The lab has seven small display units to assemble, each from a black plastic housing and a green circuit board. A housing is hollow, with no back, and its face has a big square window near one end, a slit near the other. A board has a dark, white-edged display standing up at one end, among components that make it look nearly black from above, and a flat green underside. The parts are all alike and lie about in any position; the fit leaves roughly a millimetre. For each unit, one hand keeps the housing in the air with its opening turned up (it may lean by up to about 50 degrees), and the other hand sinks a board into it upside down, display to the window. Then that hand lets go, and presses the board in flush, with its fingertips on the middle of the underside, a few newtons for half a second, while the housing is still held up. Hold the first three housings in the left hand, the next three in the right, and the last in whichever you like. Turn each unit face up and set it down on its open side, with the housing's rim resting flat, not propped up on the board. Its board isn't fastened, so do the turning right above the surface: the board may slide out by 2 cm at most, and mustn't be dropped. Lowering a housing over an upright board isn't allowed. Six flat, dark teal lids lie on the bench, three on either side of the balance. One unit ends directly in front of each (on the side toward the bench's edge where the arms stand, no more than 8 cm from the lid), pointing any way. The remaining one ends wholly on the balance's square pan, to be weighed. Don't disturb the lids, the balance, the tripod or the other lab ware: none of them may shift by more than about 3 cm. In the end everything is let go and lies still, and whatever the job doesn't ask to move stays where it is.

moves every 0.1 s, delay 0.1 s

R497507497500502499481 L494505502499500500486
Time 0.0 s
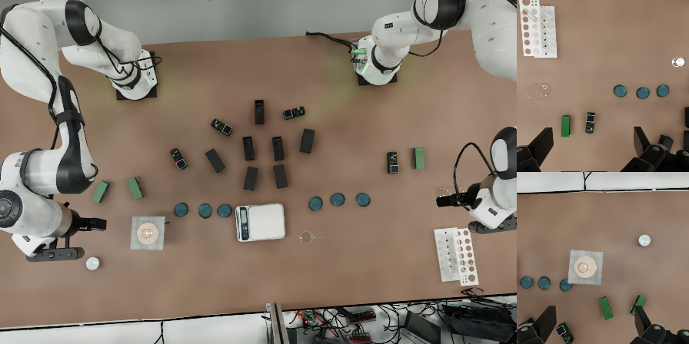C583 R382759237498599485400497494088e374712365 L644761257494600496401493489088e638713378

R495515493499505497481 L487510503499499499486
R491527487498509495484 L476519506497499498489
R488536482498513493493 L466524509496498497500
R486540481498514492500 L462526514496498497500
R486543480498515492500 L461526518495497496500
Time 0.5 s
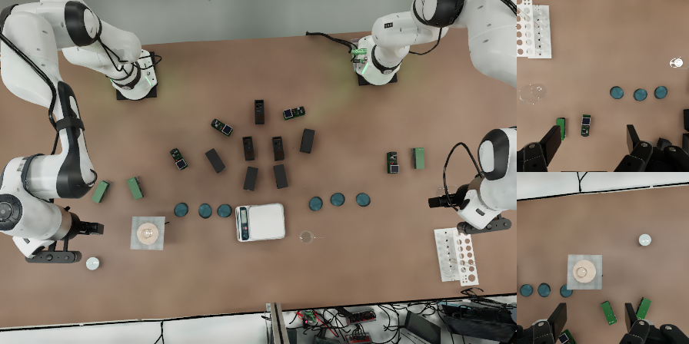C583 R379766234500599484400501502068e373712364 L638767256494600495401493489074e637712380

R486543480497516491500 L464527519495497495500
R487543480497516491500 L465528520495497494500
R491531485498513493500 L475521518495497495500
R490531485498513493500 L475521517495497495500
R490532484498514493500 L475522517495497495500
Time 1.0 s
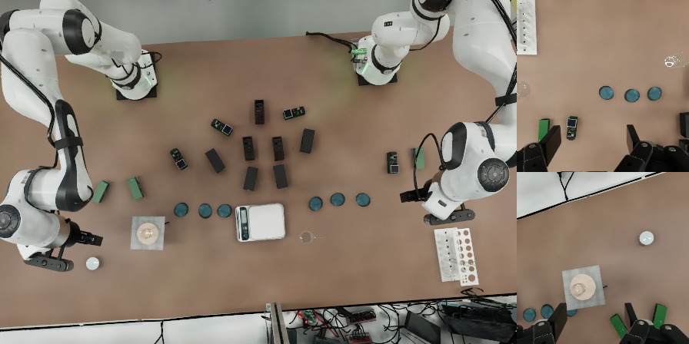C583 R374782227506598481402510519068e372714360 L623777260496600492401495487074e634710387

R488537482498515492500 L471525517495497494500
R490531485498512494500 L476520515495497495500
R489534485499513494500 L474521515495497495500
R489535484499514493500 L474522516495497495500
R487539483499516492500 L471524517494497495500
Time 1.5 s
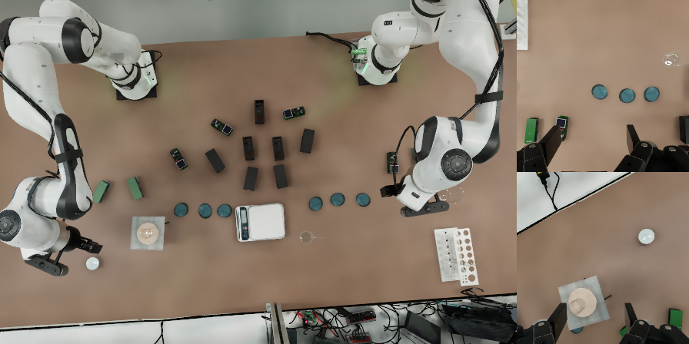C583 R370794222510597479407517533068e371715356 L613786264500599489401499485074e632709392

R489531486499513494500 L477519514495498496500
R488533486499514494500 L476520515495498496500
R488534486499515494500 L475521516495497495500
R487538485499517494500 L472524517494497495500
R489531488499514495500 L476518514495498496500
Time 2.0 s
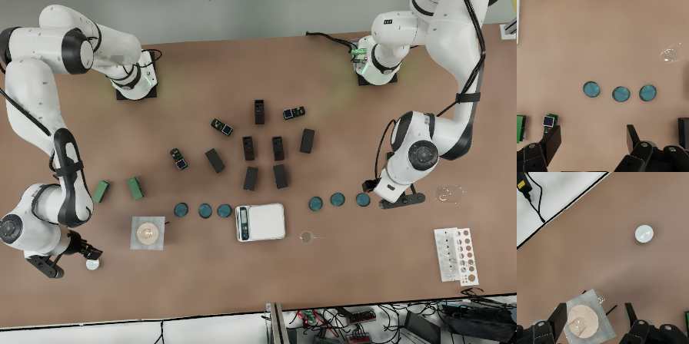C583 R365808217513596477415523548068e370718350 L602796269504599487402502483074e630709394

R488532489499514495500 L475519515494498496500
R488533490499515495500 L476520515494498496500
R487537490499517495500 L472523517494497496500
R489530492500514496500 L478518515495498496500
R489530494500514497500 L476519516495498496500
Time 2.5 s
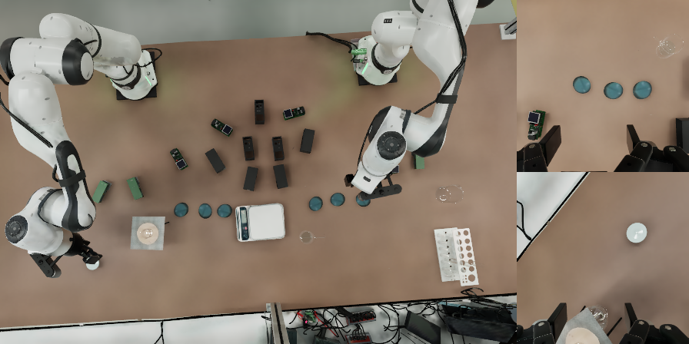C583 R361819215514596474425527560068e369721345 L593804273507598484402504481074e628709395

R489530494500516497500 L475520515494498497500
R488533495499518497500 L471524516494498497500
R491527496499514498500 L476520513495498497500
R491527499499515498500 L474522514495498497500
R492526501500516499500 L472523513495499497500
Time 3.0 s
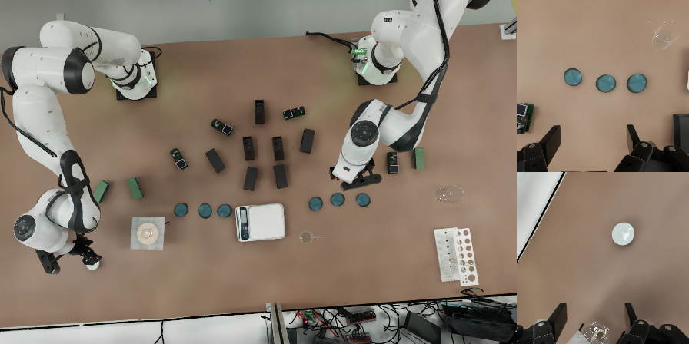C583 R356832213512595472439529574068e368724340 L582813281512597481403508479074e627709396

R492528503500518499500 L468527514494499498500
R494522502500514499500 L473522511495499499500
R495522504499514500500 L472524513495499499500
R495521506499516500500 L471524514495499499500
R494522509499518501500 L467527516495499498500
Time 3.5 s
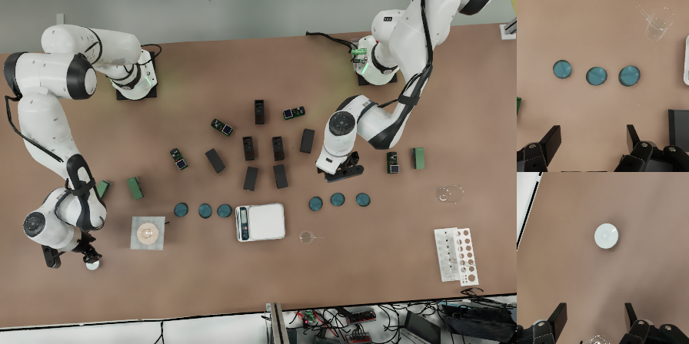C583 R353842214508595471453529583068e369726337 L573822286515596477403510478074e625710393

R496518508500514501500 L472522514496499499500
R497517510500515501500 L470523515495500499500
R497515512500516502500 L470524515494500500500
R496516514500517502500 L467527518494500500500
R497513512500513502500 L472522515495500500500
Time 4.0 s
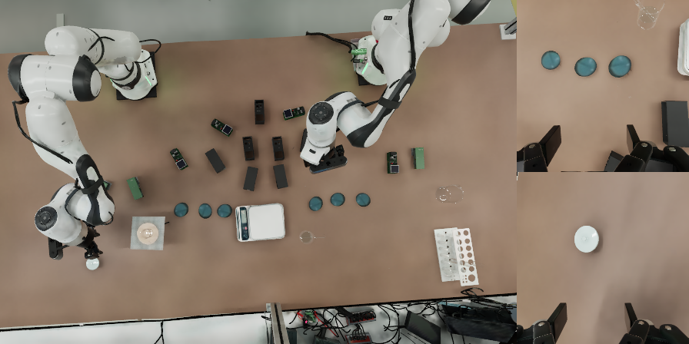C583 R352849218502596471470529591068e372727336 L563831293518595473403511477074e623711389

R499512514500514502500 L470522517495500500500
R498511515500515502500 L469523518494501501500
R499512518500517503500 L465525521494501501500
R500509515500514502500 L471521518495501501500
R502507517500514502500 L470521519495501502500
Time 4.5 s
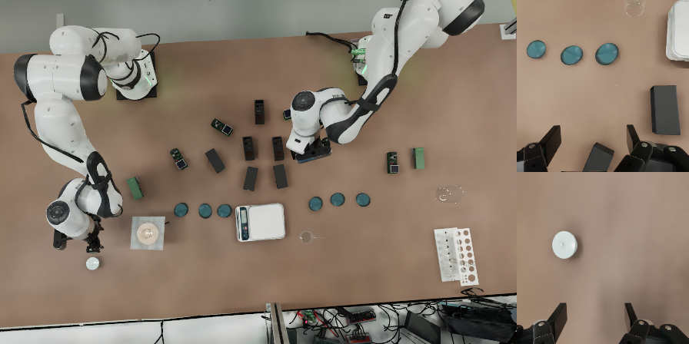C583 R352854223495596472486527595068e376726337 L554839300519593468403511477074e620712384

R503506518500515502500 L469522520494502502500
R503506520500517502500 L466524523493502502500
R503504517500513501500 L471520520494502502500
R505502518500514500500 L470520522494502502500
R505501519501515500500 L470519523493503503500
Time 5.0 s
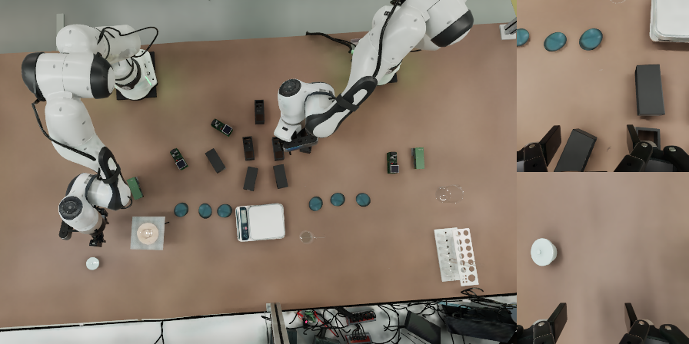C583 R354857229489596474503526596068e381726338 L544847308518591462403510479074e615715379

R505500522501517500500 L467521525492503503500
R506499519501513500500 L472517521493503502500
R508499521501514499500 L472517523493503503500
R509498523502515499500 L472517523491503503500
R511497526503517498500 L469518525490503503500
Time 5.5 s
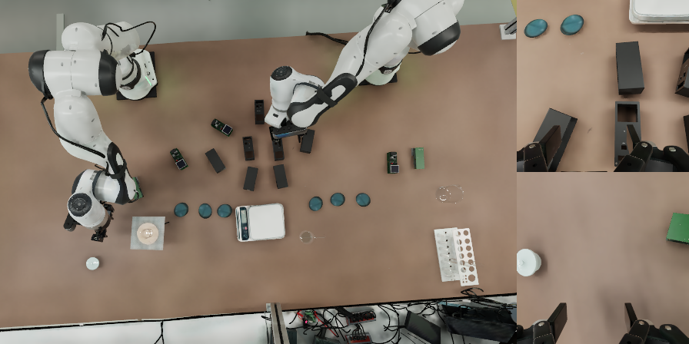C583 R356859234485596477520526595068e385726339 L535854318513588455402506483074e610717376

R510496522503513498500 L476513520492502502500
R514495526503516497500 L476513519492502502500
R516494531504521496500 L475511515491502503500
R520493536505525495500 L478508509492502503500
R524492538506527494500 L483505505494501502500
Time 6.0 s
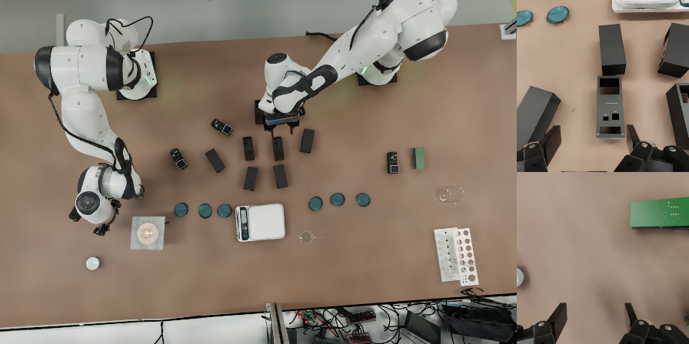C583 R360860240482597483540523589068e389725342 L528860327509584447401502487074e605720374

R526491537506527494500 L488502499496500501500
R526490537507527494500 L491499494497500501500
R526490536507527493500 L493498492497500501500
R526490535507527493500 L493498493497500501500
R519491527505520494500 L494498494
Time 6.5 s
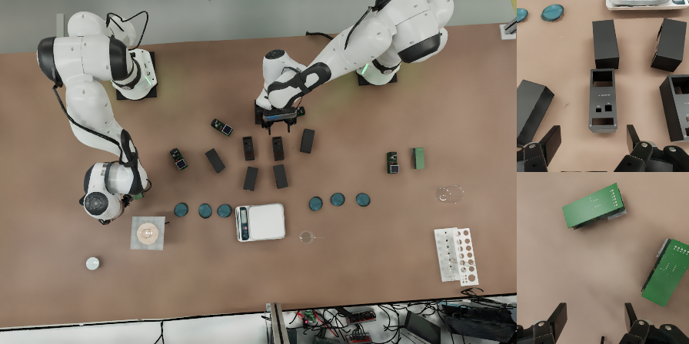C583 R368859251485599496568514572068e392722348 L526861329508583445401501488074e602722373

R519491525505519494500 L494499496
R518491523505518494500 L496499498
R519491523505518494500 L497500500
R516492518503513495500
R515492516503512495500
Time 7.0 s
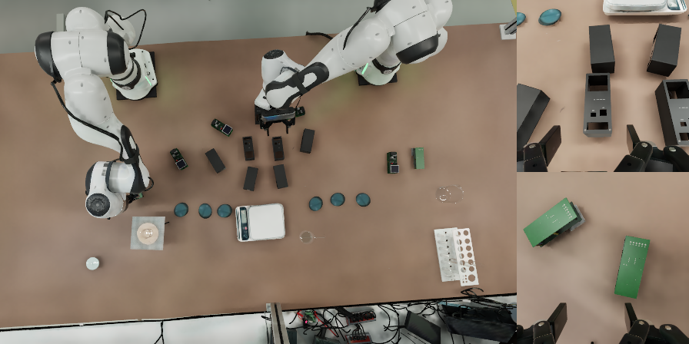C583 R373858257488599504582508557068e391720350 L524861328507582443401500488074e602722373

R514493515503511495500
R514493515503511495500
R514493514503510496500
R514492514503510496500
R512493512502507496500
